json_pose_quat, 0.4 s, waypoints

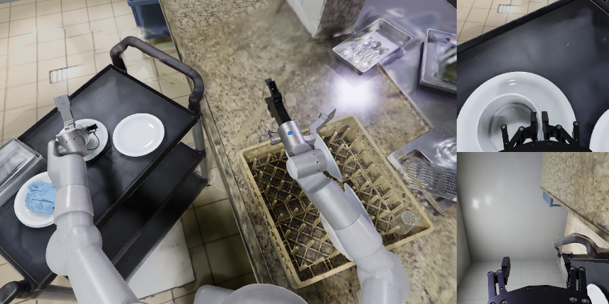R 672 62 382, 88 47 -6, -1 -10 -99, 71. L 581 725 113, 59 44 -68, 61 -80 1, 7. Camera 92 61 1041, 48 10 -87, 21 -98 0
{"right": {"position": [0.672, 0.062, 0.382], "rotation": [0.573, -0.641, 0.346, -0.375], "gripper": 0.071}, "left": {"position": [0.581, 0.725, 0.113], "rotation": [0.123, -0.867, -0.295, -0.382], "gripper": 0.007}}

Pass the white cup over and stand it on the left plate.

{"right": {"position": [0.672, 0.062, 0.383], "rotation": [0.572, -0.642, 0.346, -0.375]}, "left": {"position": [0.581, 0.725, 0.104], "rotation": [0.124, -0.867, -0.296, -0.382], "gripper": 0.000}}
